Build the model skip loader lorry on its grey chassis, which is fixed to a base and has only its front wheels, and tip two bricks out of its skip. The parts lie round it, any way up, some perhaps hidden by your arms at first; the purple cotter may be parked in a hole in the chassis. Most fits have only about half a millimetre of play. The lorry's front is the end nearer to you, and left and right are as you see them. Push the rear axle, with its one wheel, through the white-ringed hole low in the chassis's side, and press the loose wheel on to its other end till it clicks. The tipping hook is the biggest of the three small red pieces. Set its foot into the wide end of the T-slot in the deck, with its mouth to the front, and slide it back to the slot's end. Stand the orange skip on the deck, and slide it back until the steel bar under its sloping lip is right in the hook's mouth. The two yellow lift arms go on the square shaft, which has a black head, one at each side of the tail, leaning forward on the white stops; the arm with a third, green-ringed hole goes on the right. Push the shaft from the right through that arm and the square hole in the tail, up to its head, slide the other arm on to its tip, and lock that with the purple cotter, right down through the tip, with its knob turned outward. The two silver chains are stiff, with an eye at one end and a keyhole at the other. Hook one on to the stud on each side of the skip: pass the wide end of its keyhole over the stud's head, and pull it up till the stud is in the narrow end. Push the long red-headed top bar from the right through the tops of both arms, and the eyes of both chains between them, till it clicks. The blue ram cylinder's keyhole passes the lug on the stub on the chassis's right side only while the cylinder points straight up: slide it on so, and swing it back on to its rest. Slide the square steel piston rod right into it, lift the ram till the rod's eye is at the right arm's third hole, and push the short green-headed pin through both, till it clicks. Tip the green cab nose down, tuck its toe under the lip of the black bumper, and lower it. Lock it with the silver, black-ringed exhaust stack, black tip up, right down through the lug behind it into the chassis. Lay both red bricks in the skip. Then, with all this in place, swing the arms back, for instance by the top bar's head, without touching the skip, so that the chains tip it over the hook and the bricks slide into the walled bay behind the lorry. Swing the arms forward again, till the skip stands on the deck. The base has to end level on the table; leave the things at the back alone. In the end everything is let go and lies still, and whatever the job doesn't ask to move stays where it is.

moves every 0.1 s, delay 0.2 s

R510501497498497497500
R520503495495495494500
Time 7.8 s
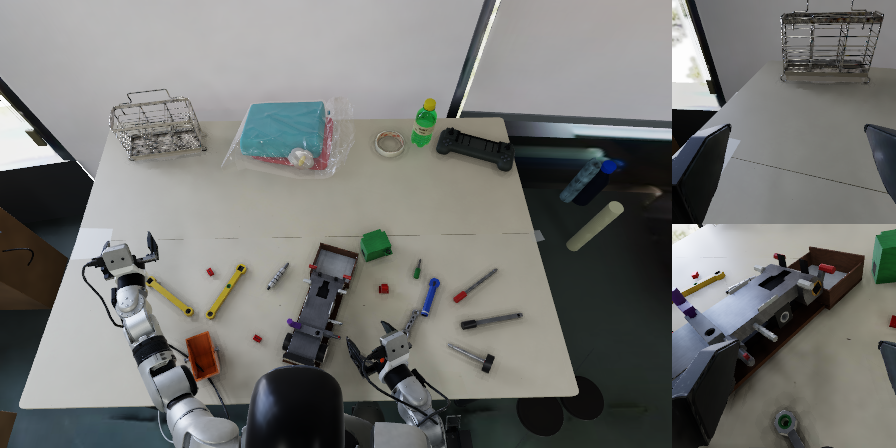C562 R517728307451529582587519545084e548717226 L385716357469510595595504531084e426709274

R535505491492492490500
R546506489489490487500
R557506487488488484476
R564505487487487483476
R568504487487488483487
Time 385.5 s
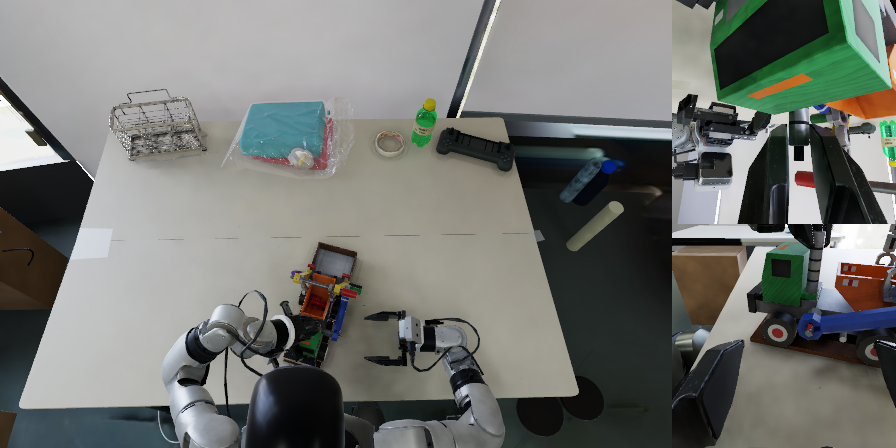C562 R517729302401511503503496600079e565707259 L493720308562571533452501588018e431704283

L499499502
hold
R501492504499501500500 L492491496
R501484508499502500500 L484482493
R500472515499505500500 L472480504501492494500
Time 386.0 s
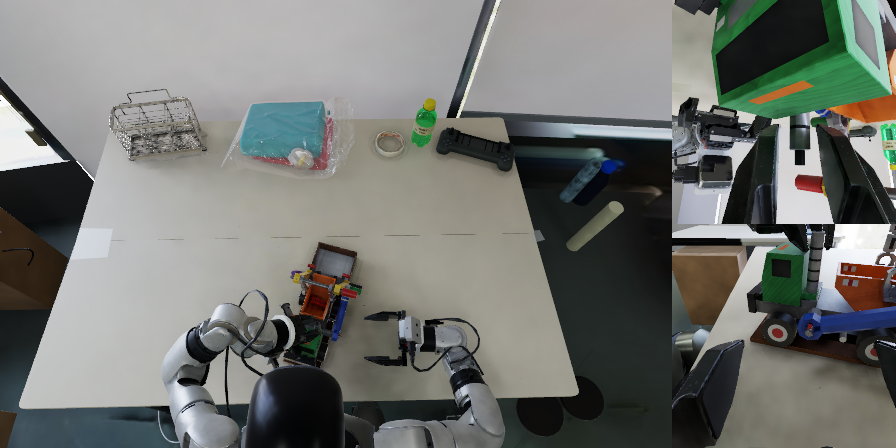C562 R517729303401511503503496600079e566706260 L493721308562572533452501588023e431703282

R499464520498507501500 L464482517501486489500
R498457525497510500460 L453486535502477484500e478514465
R497453529495512500460 L444486549505472484500e482513466
R494461527494512497470 L443487553506470484500
R493470524492513495489 L448485551506472484500
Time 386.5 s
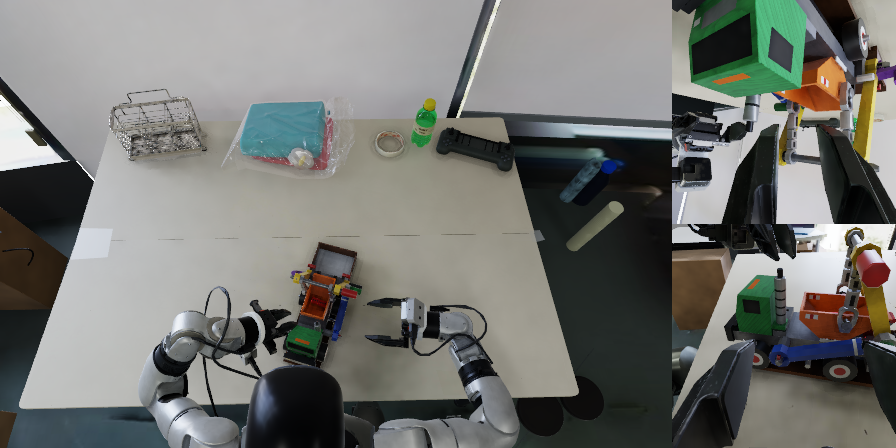C562 R518716310402514513512498599055e569698261 L477716312563565543437510577023e422704274

R494488516493511494500 L456488541504477488500
R495500510494509493500 L464491532503481490500e489493486
R497503505497505496500 L479495518502489494500e490492489
R499501503499502498500 L491497509502495497500
R500499502 L501497502
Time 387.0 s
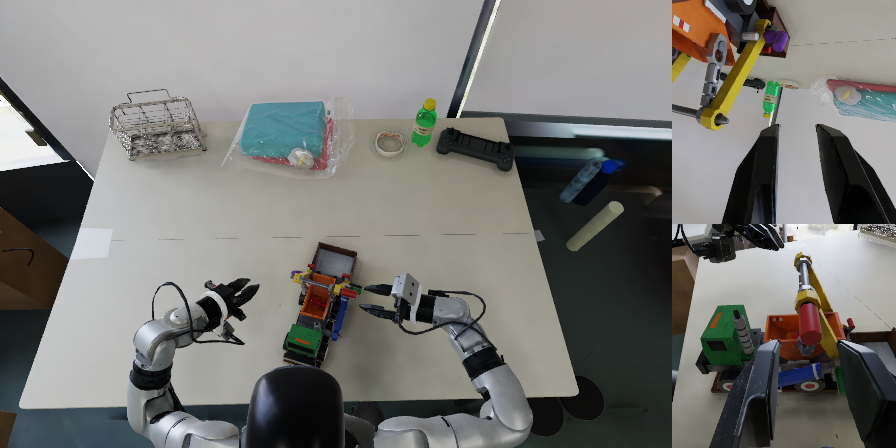C562 R515708318407525526528505596035e571690263 L457713329554551567416520551023e419706265

R500498502
R501498502
R500498502
R500498502
R500498502
hold
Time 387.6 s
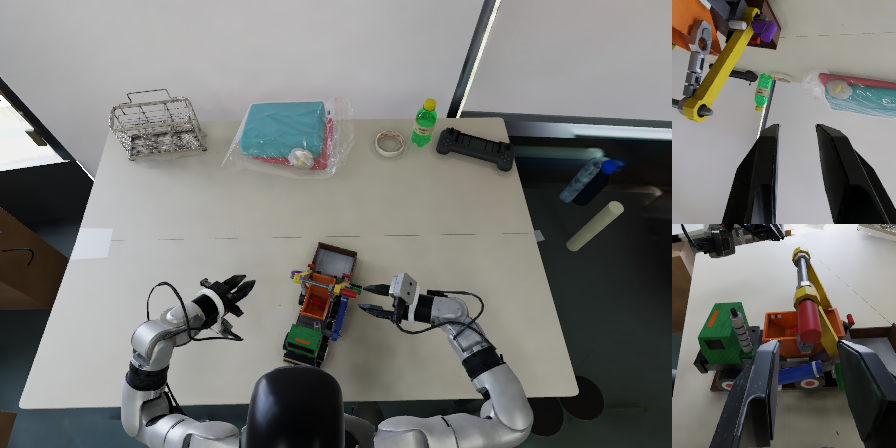C562 R515708318407526526529505596035e571689263 L456712330553549569416522549023e418705264

hold
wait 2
R495501502
R491503503499499500500
R489505503
R490507501
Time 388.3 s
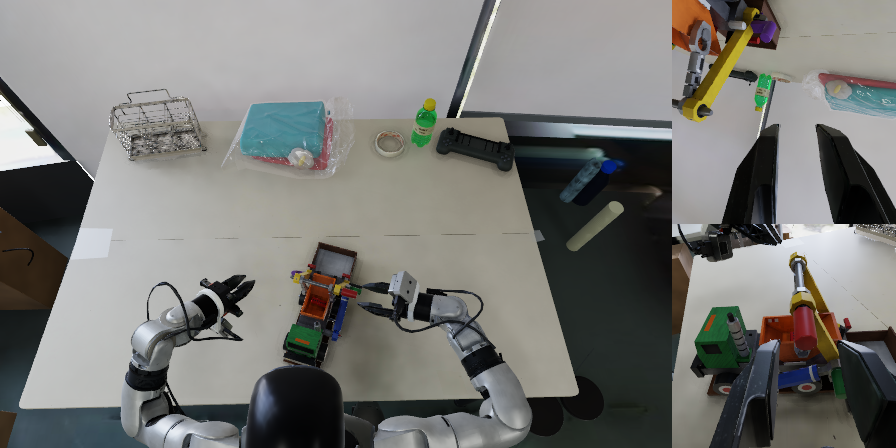C562 R514707319407525527529505596035e571690264 L456712330553549569416522549023e417705263

R495506501
R494505500
R493505500
R492505501
R492505500
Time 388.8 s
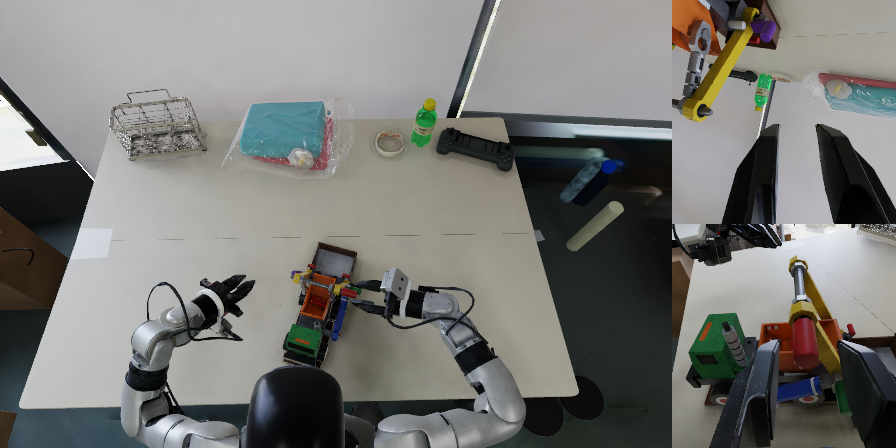C562 R510708321407525526529506596035e570692266 L456712330553549569416522550023e417705263

R494504500500499499465
R497503499500499499465
R499502499500499499480
R500503499500499499485
R500503499500499499485
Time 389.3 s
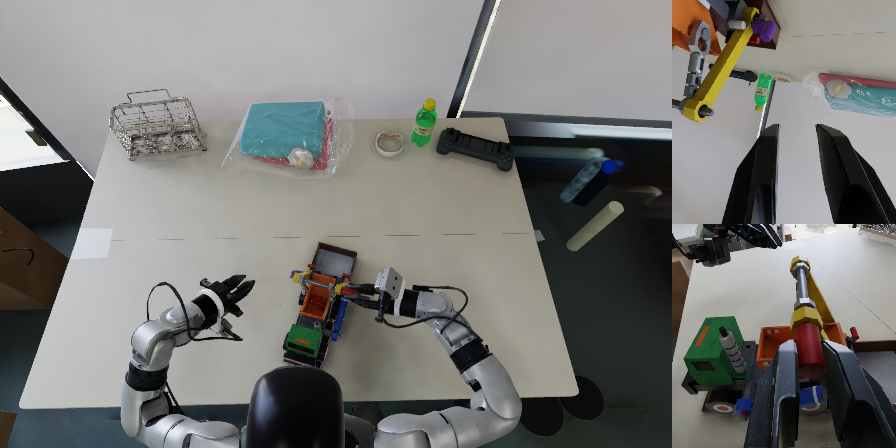C562 R508709321407525526528506596016e569693267 L456712330553549569416522549023e417705263

R500502499500500499485
R500502499
R500502499
R500502499
R500502499
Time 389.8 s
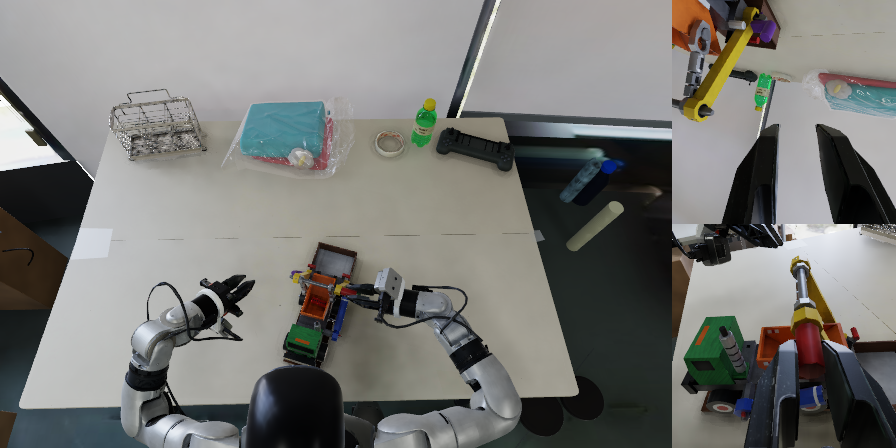C562 R508709321407525526528506596016e569693267 L456712330553549569416522549023e417705263

R500502499
R500502499
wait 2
R502501499
R504500499
R504500499
R503500500
hold
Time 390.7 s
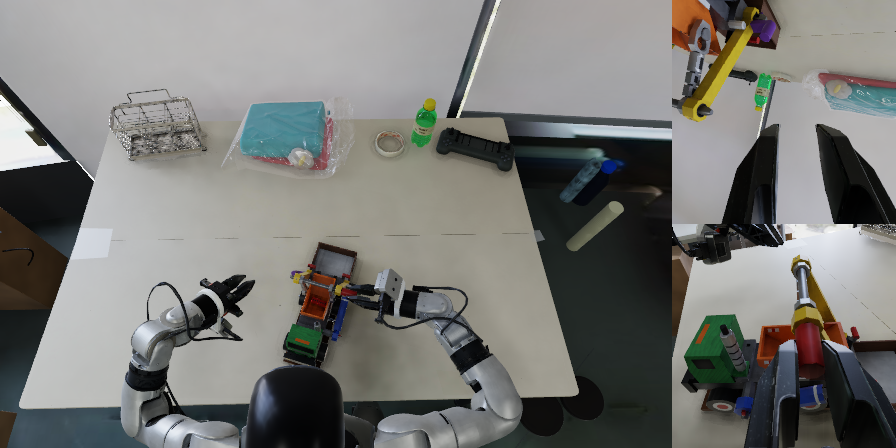C562 R508709321407525526528505596016e569693267 L456712330553549569416522549023e417705263

hold
R501500500500500501514
hold
R501499501500500501496
R499495501502499501489
R499495501502499501495
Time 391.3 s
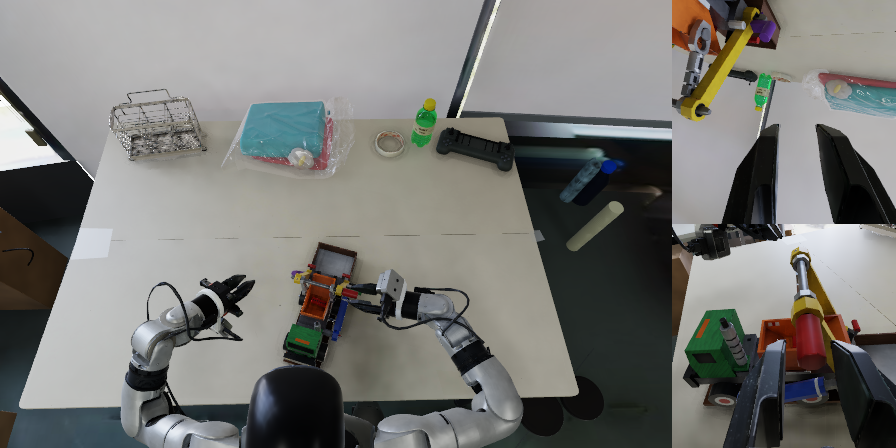C562 R509711320407526526529507596025e569693267 L456712330553549569416522549023e417705263

R498497500
R499498501
R499498501
hold
hold
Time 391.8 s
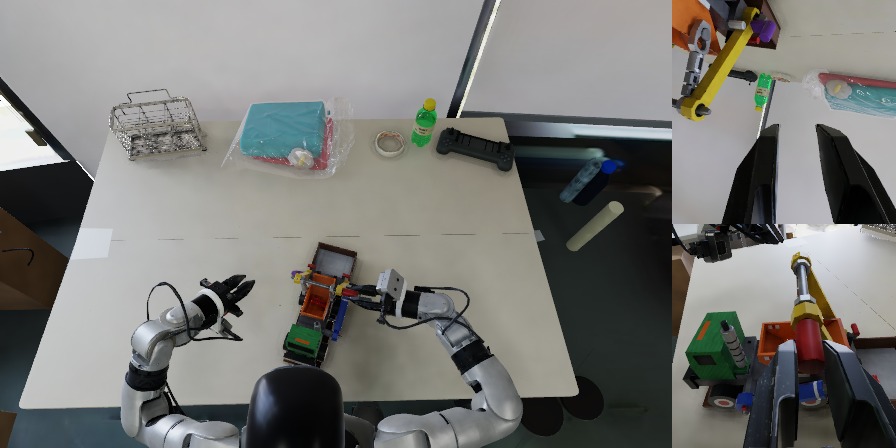C562 R509710321407525525528506596016e569693267 L456712330553549569416522549023e417705263

hold
hold
R501498505
R502495510
R504495513
R506498513
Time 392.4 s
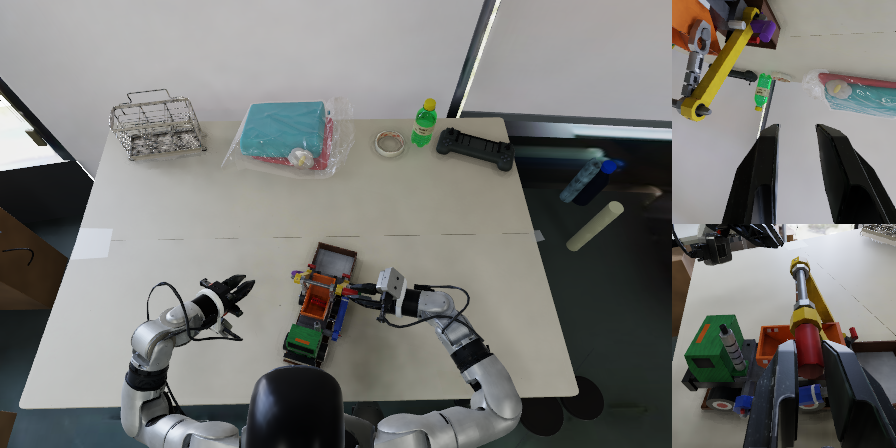C562 R509708322406524525527505596016e569693268 L456712330553549569416522549023e417705263

R506499514
R507500516
R507501516
R508502516
R508503516
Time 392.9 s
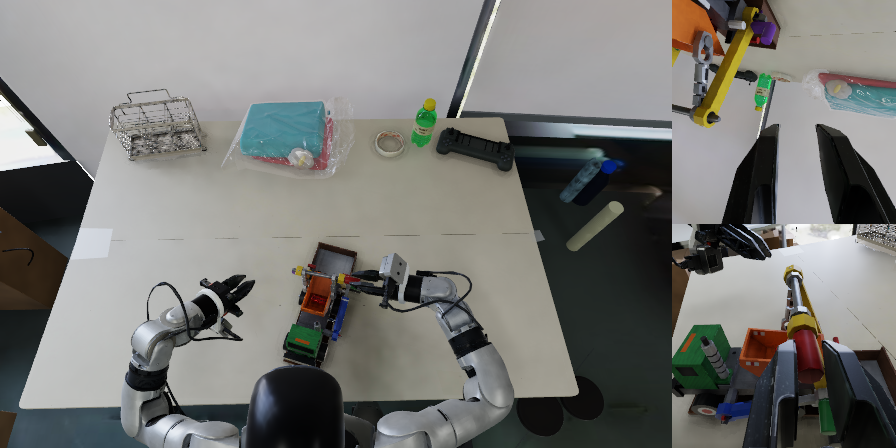C562 R510705328406523524526505596016e566693273 L456712330553549569416522549023e417705263

R508504516
R507505516
R507506515
R507507515
R507507515
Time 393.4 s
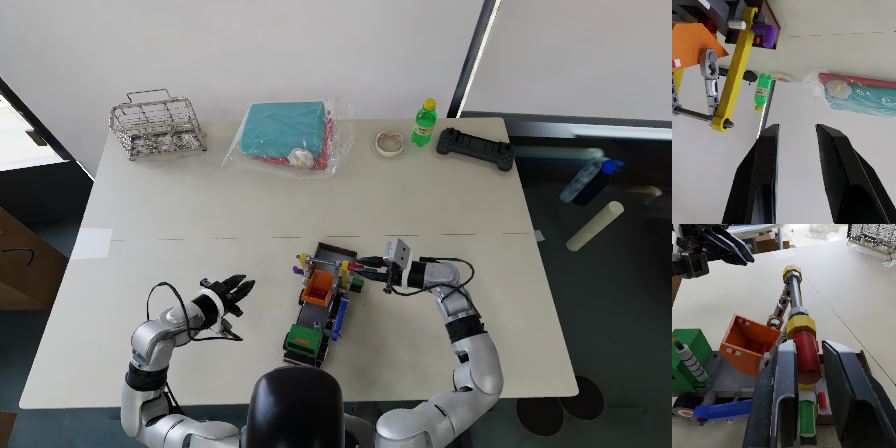C562 R512704335406523525526505596017e563693278 L456712330553549569416522549023e417705263

R506507510
R506507508
R504506507
R503506509
R503505506
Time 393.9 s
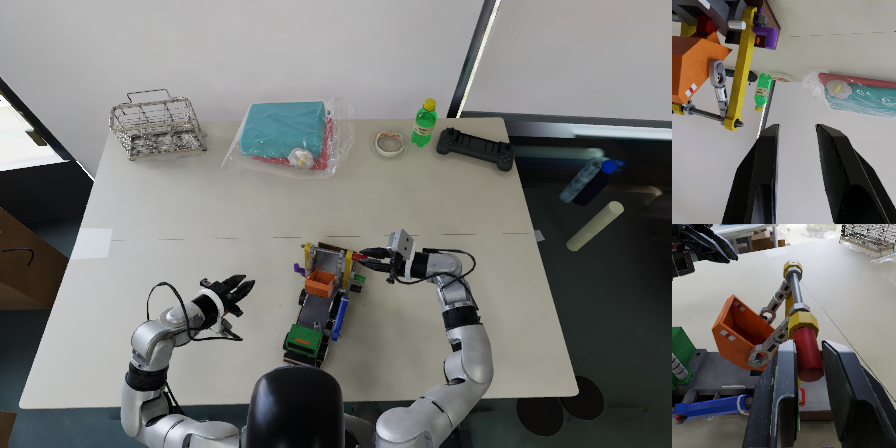C562 R514705340406524525527505596017e560694282 L456712330553549569416522549023e417705263

R503505505
R502505504
R501505506
R501505506
R501504504
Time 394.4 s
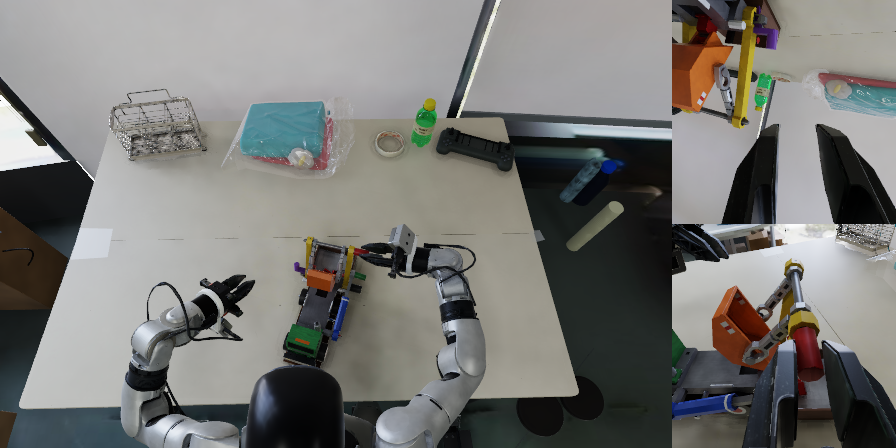C562 R515706343406524526528505596017e557694285 L456712330553549569416522549023e417705263

R501504501
R499503499
R499502499
R498502499
R499503499
